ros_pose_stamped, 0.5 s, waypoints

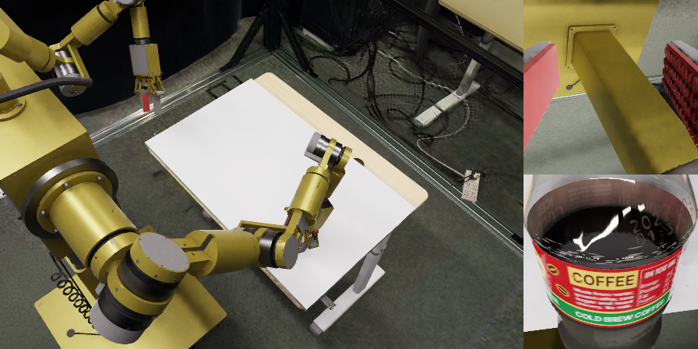R 460 -329 28, -32 9 -94, -27 -96 0, 81. L 388 259 175, -33 -46 -82, 20 -89 42, 51. Camera -60 -743 1263, 40 43 -81, 74 -67 1
right_pose: {position: {x: 0.4604, y: -0.3291, z: 0.0280}, orientation: {x: -0.976, y: 0.132, z: 0.169, w: 0.025}}
right_gripper: {position: 0.0812}
left_pose: {position: {x: 0.3882, y: 0.2586, z: 0.1751}, orientation: {x: 0.953, y: 0.061, z: -0.187, w: 0.231}}
left_gripper: {position: 0.0515}

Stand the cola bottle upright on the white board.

right_pose: {position: {x: 0.4606, y: -0.3296, z: 0.0274}, orientation: {x: -0.977, y: 0.126, z: 0.170, w: 0.021}}
right_gripper: {position: 0.0830}
left_pose: {position: {x: 0.3886, y: 0.1099, z: 0.2451}, orientation: {x: 0.763, y: 0.226, z: -0.423, w: 0.434}}
left_gripper: {position: 0.0508}
